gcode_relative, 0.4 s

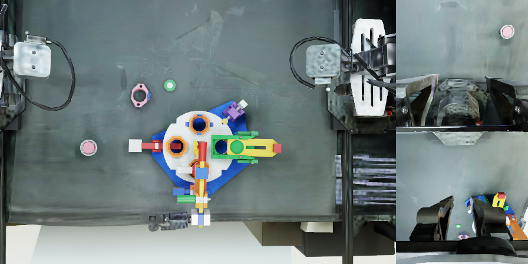R -6 -294 241, 0 9 -100, -100 2 0, 28. L -7 291 243, 0 -10 -100, -100 -2 0, 62. Camera -122 0 852, 3 -6 -100, 0 -100 6

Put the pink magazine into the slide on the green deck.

T1 G91 G1 X0.0 Y0.0 Z0.0 A0.0 B0.0 C0.0 S28.4
T2 G91 G1 X2.8 Y-33.5 Z-13.9 A1.8 B-3.3 C-14.3 S63.2
